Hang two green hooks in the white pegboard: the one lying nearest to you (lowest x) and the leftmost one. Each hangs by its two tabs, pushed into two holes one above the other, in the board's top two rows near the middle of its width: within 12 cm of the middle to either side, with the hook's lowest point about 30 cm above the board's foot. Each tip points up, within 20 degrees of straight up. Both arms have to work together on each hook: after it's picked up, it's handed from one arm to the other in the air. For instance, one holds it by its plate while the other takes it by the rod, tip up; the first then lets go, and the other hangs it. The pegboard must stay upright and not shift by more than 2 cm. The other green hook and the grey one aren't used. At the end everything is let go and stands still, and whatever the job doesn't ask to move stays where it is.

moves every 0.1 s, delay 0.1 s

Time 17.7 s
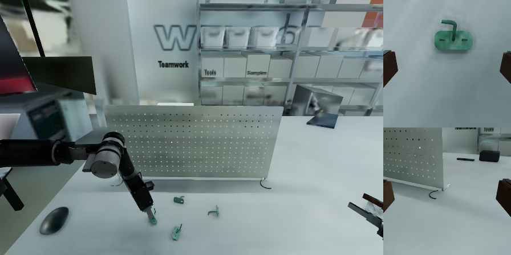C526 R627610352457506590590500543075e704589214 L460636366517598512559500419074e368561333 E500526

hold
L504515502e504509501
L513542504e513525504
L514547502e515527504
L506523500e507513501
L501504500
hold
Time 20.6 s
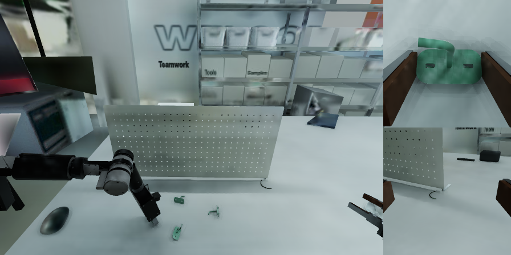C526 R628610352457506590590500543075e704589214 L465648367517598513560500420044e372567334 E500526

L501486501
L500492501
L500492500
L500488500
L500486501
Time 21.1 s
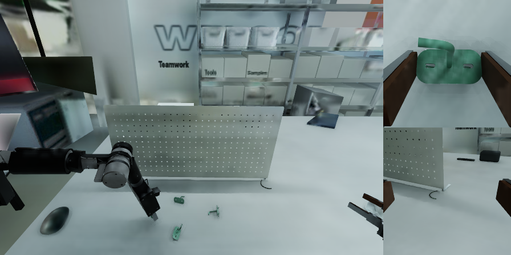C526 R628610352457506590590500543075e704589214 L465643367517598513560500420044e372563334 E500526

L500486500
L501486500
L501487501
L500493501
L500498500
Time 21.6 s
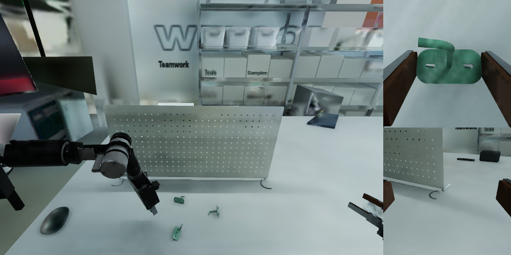C526 R628610352457506590590500543075e704589214 L465636368517598513560500420044e372559334 E500526

hold
hold
L508489498504506501500e506496501
L526463494515523505500e520485501
L545436487528538509500e534474500
L554421479534543510500e540470498
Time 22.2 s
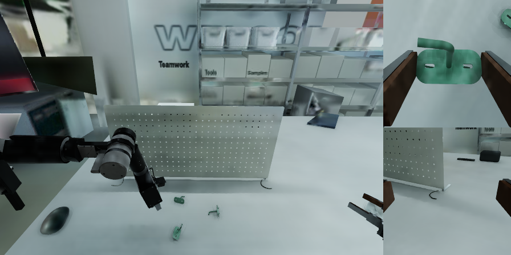C526 R628610352457506590590500543075e704589214 L476621365516594530529525408044e379555334 E500526

L550426475532538509500e536473496
L533451480521523505500e524482496
L513481491508508502500e510493498
L502497498
hold
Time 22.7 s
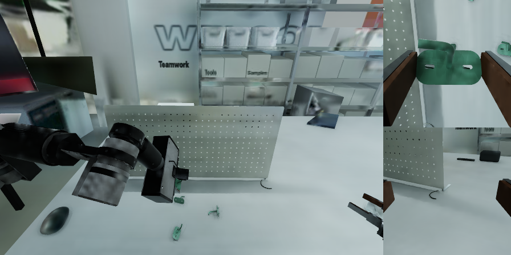C526 R628610352457506590590500543075e704589214 L490599358523582552492555417044e390546333 E500526

hold
hold
R500501500500500500460
R500501500500500500460
R500500500500500500463
R500500500500500500476
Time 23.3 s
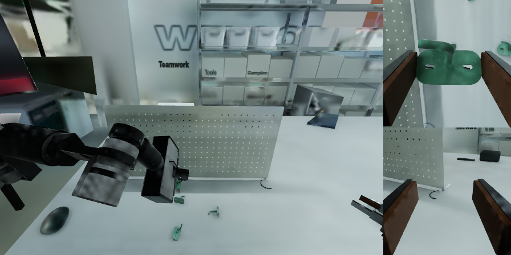C526 R628610352457506590590500543024e704589214 L490599358523582552492555417044e390546333 E500526

R500500500500500500491
hold
hold
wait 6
R501500501500500499500e500500500
R505497504501500495500e503490504
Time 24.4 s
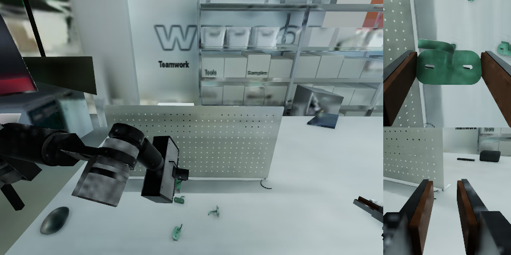C526 R628610353457506590590500543017e704586216 L490599357523582552492555417044e390546333 E500526

R508493507502499490500e507474510
R509490512501497487500e510460518
R504486517502495484500e510451527
R495483522503492481500e508446538
R483481527503489480500e504442549
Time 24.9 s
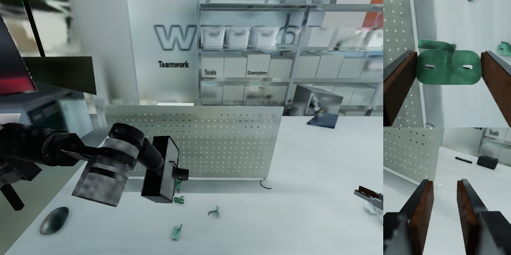C526 R630603360453514587583474549017e707568230 L490599358523582552492555417044e390546333 E500526

R465484530504486480500e498445562
R445487531505483482500e491452575
R426493529505480484500e483461584
R409499524504477488500e474473591
R394503515504476492500e466487593
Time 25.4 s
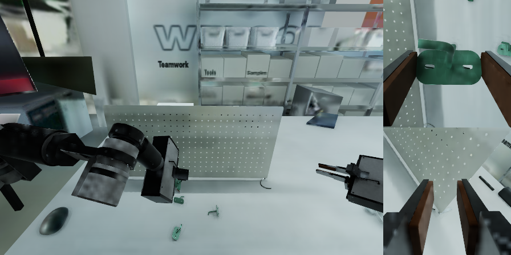C526 R596596376431523569550446568017e699545268 L490599358523582552492555417044e390546333 E500526

R384507503504475496500e458502591
R381509491502475500500e453514586
R384507480501477503500e449525577
R390503472501480506500e448532566
R402500468500482507500e449536554
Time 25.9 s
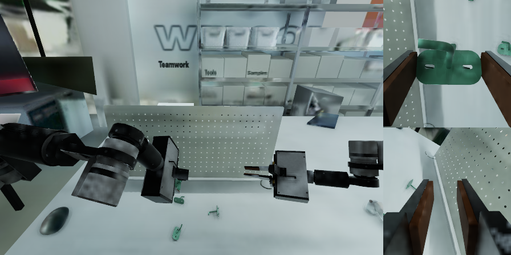C525 R534599368408519534518442579017e676551309 L491600358523582552491555417044e392547334 E500526

R418497467499485508500e454535542
R436494470499489508500e462531530
R455495478498492506500e472524520
R474496487499495503500e483514511
R491499496e494505504
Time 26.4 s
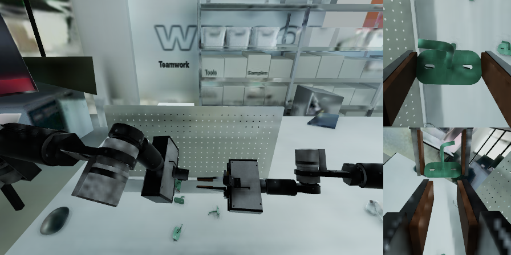C525 R504597355402508515508445583017e658565326 L491600358523582552491555417044e392547334 E500526

hold
hold
hold
hold
hold
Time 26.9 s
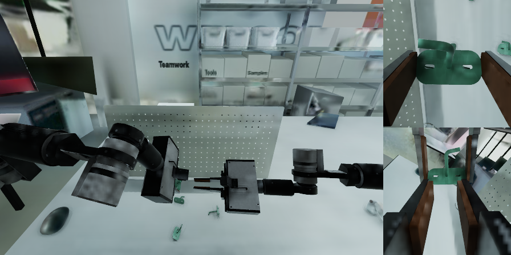C525 R504597354401508515508445583017e656566327 L492600358523582552491555417044e392547334 E500526

hold
R487499501501500501500e490507506
R464498503502500502500e470515515
R460498502502499502500e467515516
R480499500e484508507
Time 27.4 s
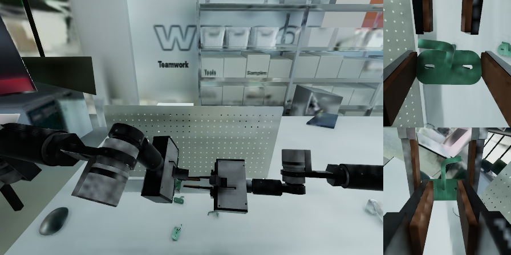C525 R492596356401505515509443582017e650569330 L491600358523582552491555417044e392547334 E500526

R497500500
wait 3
R500500499
hold
R500501500500500500495
R500501500500500500495
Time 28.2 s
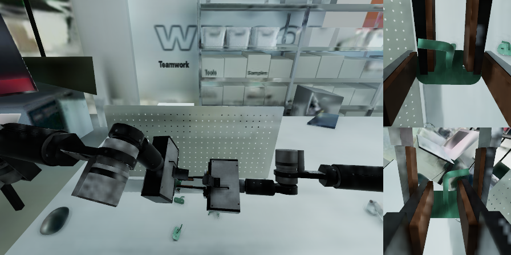C525 R491596355401505514509443582014e647571331 L492600358523582552491555417044e392547334 E500526

R500500500500500500494
R500500500500500500495
R500500500500500500495
R500500500500500500495
hold
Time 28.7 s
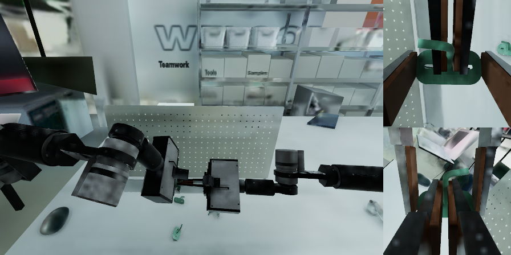C525 R491596355401505515509443582003e647571331 L491600358523582552491555417044e392547334 E500526

hold
hold
R500500500500500500506 L501500500500500500523
L500500500500500500523
L500500500500500500506
hold
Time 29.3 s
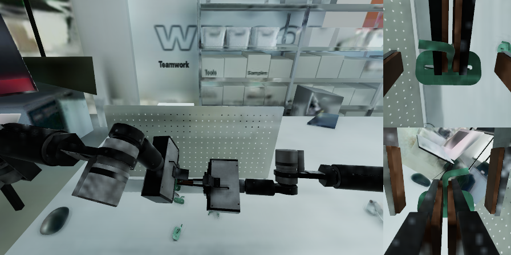C525 R491596355401505515509443582003e647571331 L492600358523582552491555417066e391546334 E500526

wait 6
L492491495e493495499
L478474486e481485496
L476472485e480483495
L489487493e490492498
L498498499
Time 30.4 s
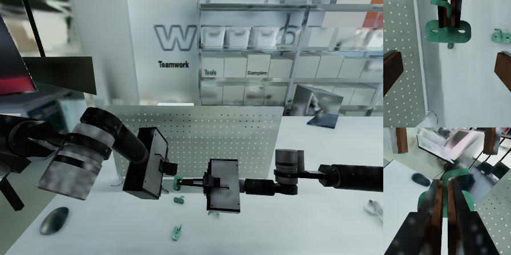C525 R491596355401505514509443582003e646571331 L484591353523582552491555417066e386542333 E500526

hold
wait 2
R498498513506503498500e496498502
R496491549522509494500e487489505
R495478586538514489500e477480508
R499462605546519485500e471473509
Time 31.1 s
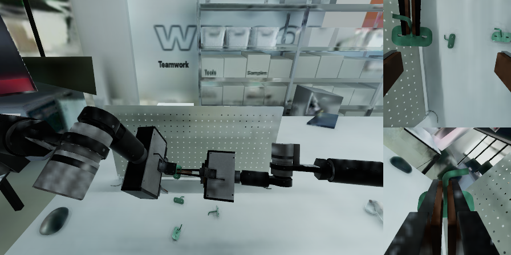C525 R490592377405507530512418557003e642566333 L484591353524582552491555417066e386541333 E500526

R505448603547520484500e470473507
R508446583539517486500e474474505
R506462549523511491500e483484502
R502486516508504497500e494494501
R500498502
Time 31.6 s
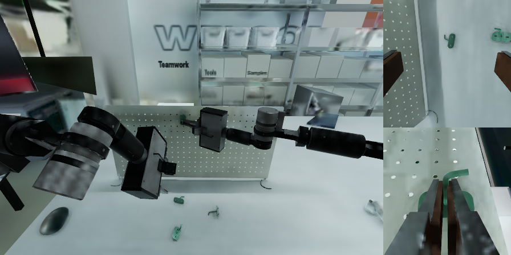C525 R493571414417500556500400500003e631556335 L484591353523582552491555417066e386541333 E500526

hold
hold
hold
hold
hold
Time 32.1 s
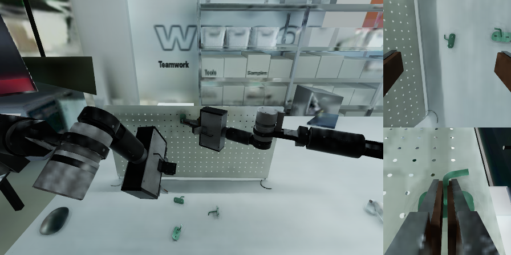C525 R493571414417500556500400500003e630556335 L484591353524582552491555417066e386541333 E500526

R500500501
R500500503
R500501503
R500501502
R500500502
R500500503500500499500
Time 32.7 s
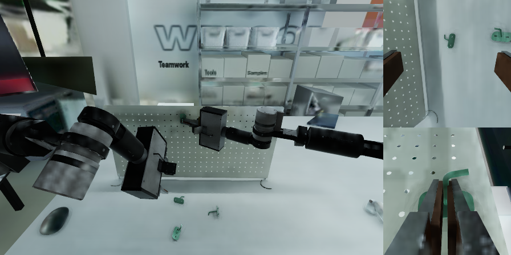C525 R493571415417500556500400500003e630556336 L484591353524582552491555417066e386541333 E500526

R500501503
R500500502
R501500502
R501501503
R500501503500501499500
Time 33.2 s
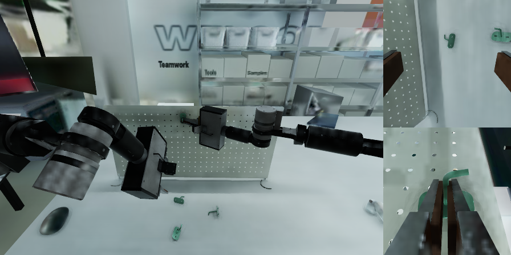C525 R493571416417501556499400500003e629555335 L484591353524582552491555417066e386541333 E500526

R500500502
R500500502
R500500501
hold
hold
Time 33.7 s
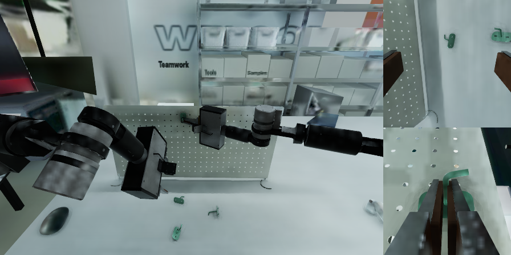C525 R493571417418501557498400500003e628554335 L484591353524582552491555417066e386541333 E500526

hold
R500501501499499500500
R500501502
R501500503
R500500502
R500500502
hold
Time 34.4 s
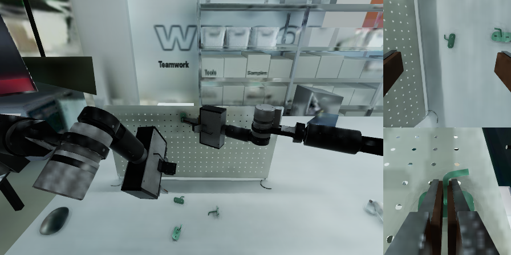C525 R493571418417502556498400501003e628553336 L484591353524582552491555417066e386541333 E500526

R500502501
R500502502
R500502502
R500502501
hold
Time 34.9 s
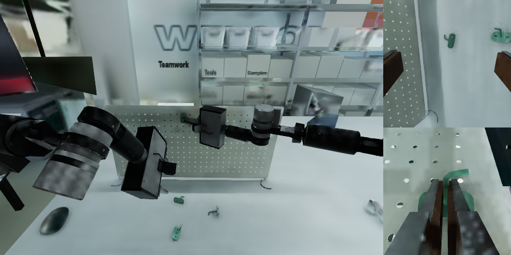C525 R493572419417502556498400501003e628554336 L484591353524582552491555417066e386541333 E500526

R500502501
R500502501
R499502501
R499503501
R500502501
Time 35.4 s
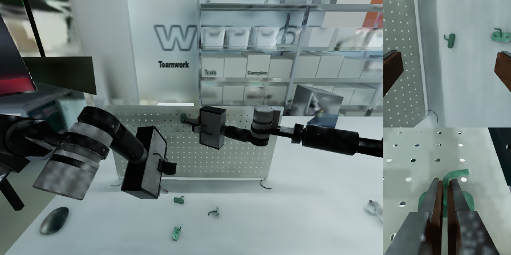C525 R493573419417502556498400501003e628555336 L484591353524582552491555417066e386541333 E500526

R500502500
hold
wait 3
R500501500499500500536
R500501500499500500536
R500500500500499500515
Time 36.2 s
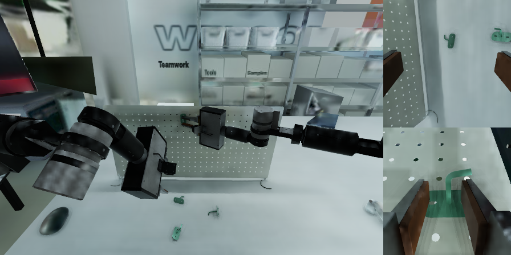C525 R493573419417502556498400501038e628555336 L484591353524582552491555417066e386541333 E500526

hold
hold
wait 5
R512500495e513501497
R533499483e537500491
R536499481e540500488
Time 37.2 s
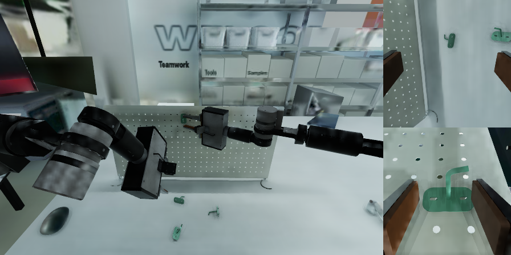C525 R500573416417502556498400501038e632555335 L484591353523582552491555417066e386541333 E500526

R518500492e519500494
R504500499
hold
hold
hold
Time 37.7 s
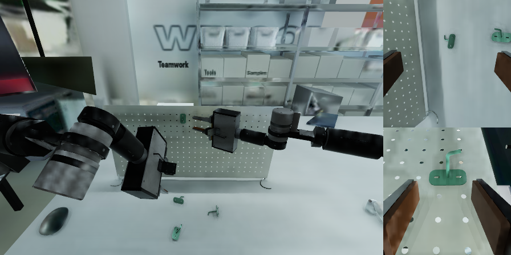C525 R504573414417502556498400501038e640555333 L484591353523582552491555417066e386543333 E500526

L500507501497501501500e501503501
L501526504491502504500e503511503
L501548505483503507500e506520505
L502563503478504507500e508527506
L504568502476505505500e508531506
L505565500476505502500e508531505
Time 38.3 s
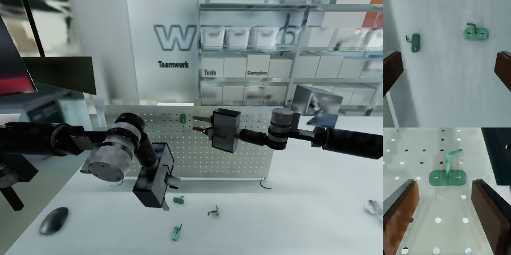C525 R504573414417502556498400501038e640555333 L485618354518596520480523405066e388552335 E500526

L505557499479503499500e506529504
L504544499484502498500e505524502
L503526499491501498500e503514501
L501509500e501505500
hold
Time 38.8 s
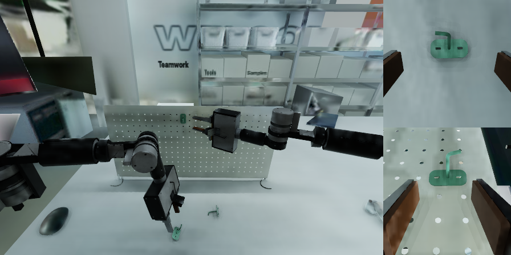C525 R504573414417502556498400501038e640555333 L487637354521598495477500403066e391563336 E500526

hold
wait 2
L502515500500499501500e503508500
L506542498500497501500e508523501
L507546496e507525500
L502522496e503512500
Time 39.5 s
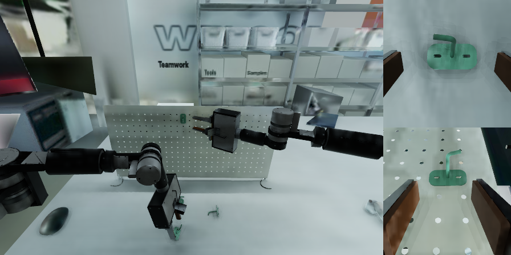C525 R504573414417502556498400501038e640555333 L489650354520598496479500402066e393568336 E500526

L500504499
hold
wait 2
L500501499500499500495
L500502499500499499495
L500502500500499499492
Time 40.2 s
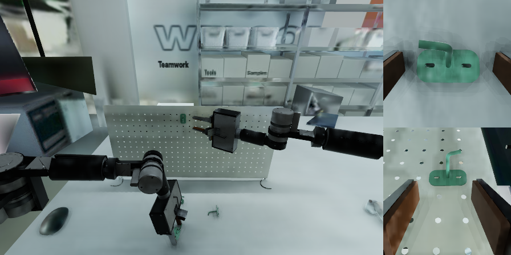C525 R504573414417502556498400501038e640555333 L489651353521598496480500402063e393571336 E500526

L500502500500499500492
L500502500500500500495
hold
hold
hold
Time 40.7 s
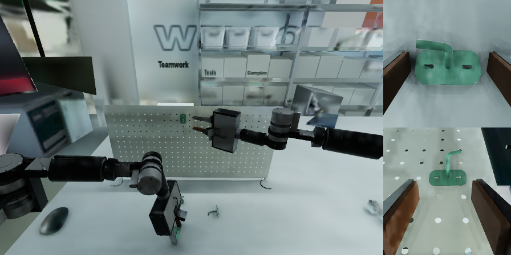C525 R504573414417502556498400501038e640555333 L490652353521598496480500402055e393571336 E500526

L500501500500500500495
L500501500500500500495
L500500500500500500492
L500500500500500500495
L500500500500500500492
L500500500500500500495
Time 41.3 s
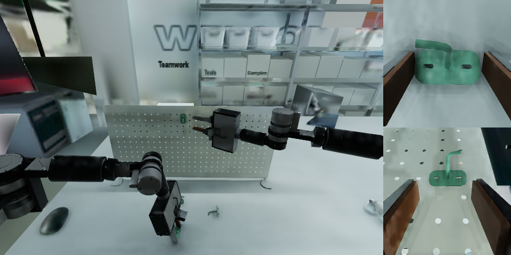C525 R504573414417502556498400501038e640555333 L490652353521598496480500402044e393571336 E500526

L500501500500500500492
L500500500500500500495
L500500500500500500492
L500500500500500500495
L500500500500500500495
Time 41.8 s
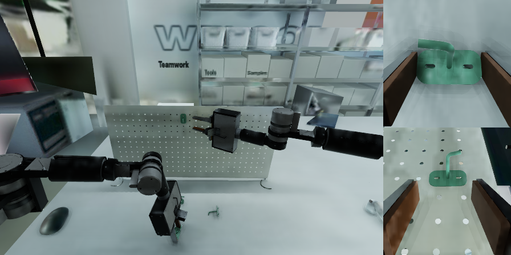C525 R504573414417502556498400501038e640555333 L490652353521598496480500402044e393571336 E500526

L500497500500500500495
L500493500500500500506
L501489500
L501487500
L500487500
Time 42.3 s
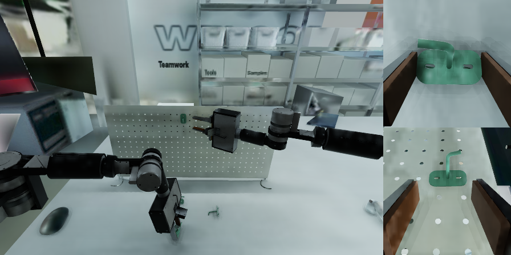C525 R504573414417502556498400501038e640555333 L490648353521598496480500402044e393569336 E500526

L500493500
L500492500
L500487500
L501486500
L501487500
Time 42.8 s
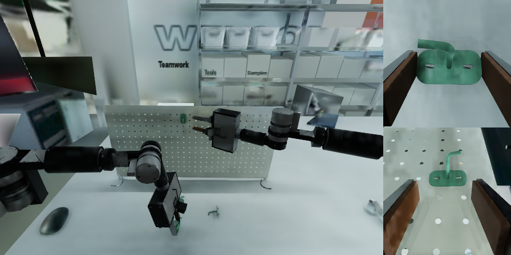C525 R504573414417502556498400501038e640555333 L490642353521598496480500402044e392565336 E500526

L500486500
L500487500
L501494500
hold
hold
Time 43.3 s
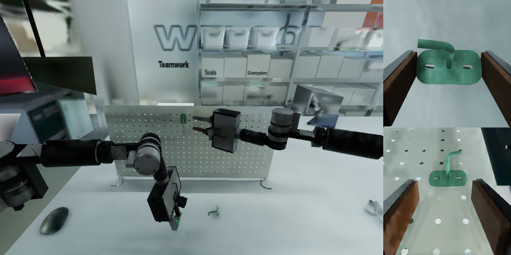C525 R504573414417502556498400501038e640555333 L490637353521598496480500402044e391560336 E500526

hold
L498483522509502499500e495488499
L495440569529508496500e483462496
L492401593543512495500e474446492
L492412568535509497500e478457491
L496461525514504499500e491482495
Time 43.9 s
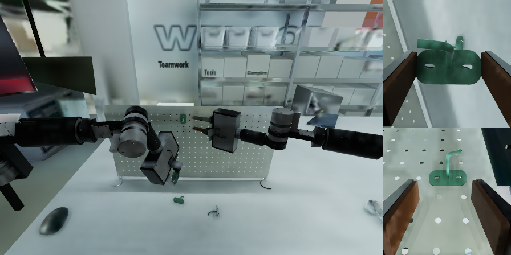C525 R504573414417502556498400501038e640555333 L487605384528587540469548418044e386548334 E500526

L499494503
hold
hold
hold
R500500500500500500477
R500500500500500500477
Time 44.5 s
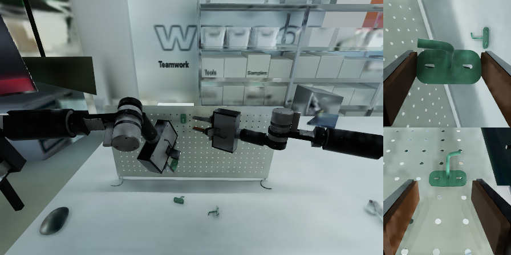C525 R504573414417502556498400501024e640555333 L487603385529586541468549419044e384544333 E500526

R500500500500500500492
hold
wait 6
R497512491492499505500e502511501
R489540467472495516500e508536501
R484561440453491526500e514559498
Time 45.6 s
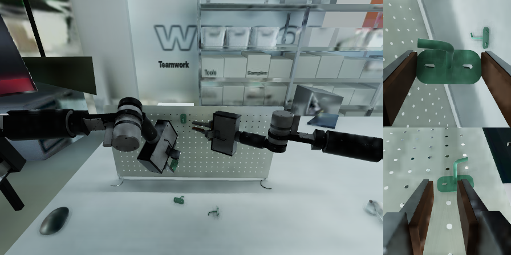C525 R502581406415503552510403522017e642563332 L487603385529586541468549419044e384544333 E500526

R486561428445490529500e518568492
R491546434450491526500e516562488
R497525458468495517500e510540490
R500509485488499506500e504515496
R500502498
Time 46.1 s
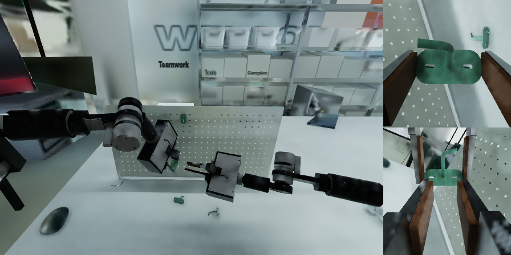C525 R498601379408502538532451581017e648587329 L487603385529586541468549419044e384544333 E500526

hold
hold
hold
R489498504e490503504
R469496511502500501500e470506511
R465495510e467508511
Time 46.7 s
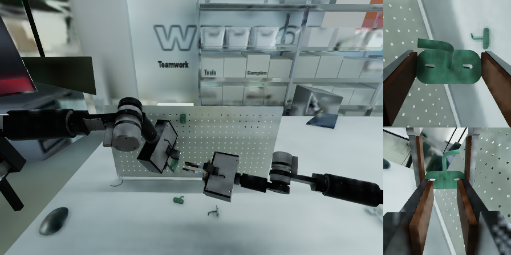C525 R492600382408501538533450580017e645588330 L487603385529586541468549419044e384544333 E500526

R483497503e484503505
R497499500
hold
hold
hold
